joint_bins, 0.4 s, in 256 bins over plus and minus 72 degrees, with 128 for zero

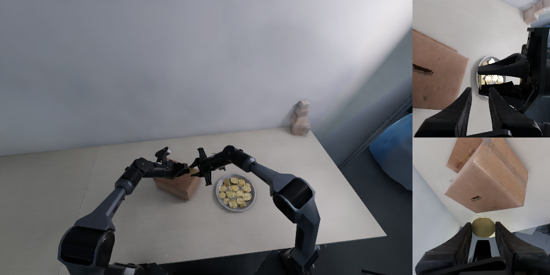R joints 25 112 -85 52 43 73, 357 59 187, 14 73 -67, -93 -14 -35, 33. L joints -14 92 -63 -51 48 20, 344 96 214, 30 -65 -70, -17 -76 63, 23. Camera -64 16 915, 64 -3 -77, -8 -100 -3

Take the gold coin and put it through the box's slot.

128 128 128 127 128 128 73 128 128 128 128 128 128 56
